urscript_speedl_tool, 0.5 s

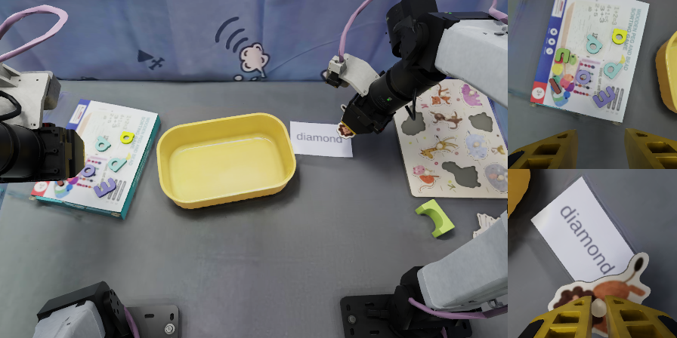R 195 537 363, -28 95 15, 60 5 80, 8. L -255 438 229, -2 91 42, 100 -1 6, 32. Camera 625, 3 90 44, 100 -3 0

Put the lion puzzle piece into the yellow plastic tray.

speedl(in_tool([0.072, -0.095, 0.018, 0.05, 0.00, -0.16]), a=5) # right
rq_move(255) # right
speedl(in_tool([0.000, 0.000, 0.000, 0.00, 0.00, 0.00]), a=5) # left
rq_move(167) # left
